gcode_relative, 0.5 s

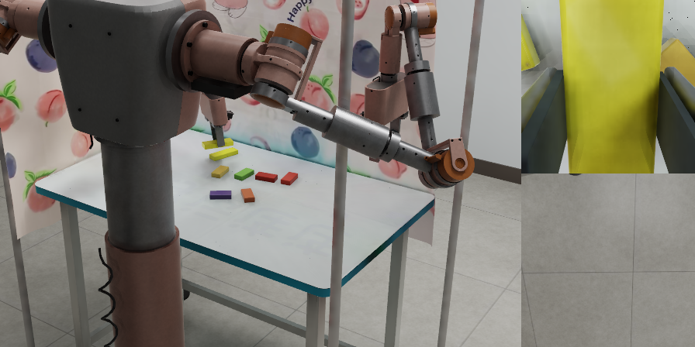R 260 -488 325, -1 -1 -100, 100 -2 -1, 78. L 557 200 88, 11 -8 -99, -55 -84 1, 29. Camera -1244 -1203 1015, 75 52 -41, 57 -82 0

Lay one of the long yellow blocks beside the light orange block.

T2 G91 G1 X-14.7 Y11.5 Z-20.3 A-0.1 B0.1 C14.2 S22.6
